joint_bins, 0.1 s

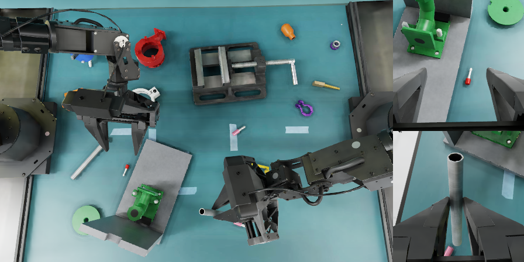R joints 20 3 34 34 7 -17, -178 -29 127, -30 69 -66, 95 19 -24, 11. L joints 19 7 28 -43 85 132, -50 168 132, -76 12 -64, 14 99 1, 57. Camera -142 2 673, 23 2 -97, -1 -100 -2

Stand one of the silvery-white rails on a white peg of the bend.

128 131 126 109 120 145 0 128 128 128 128 128 128 191
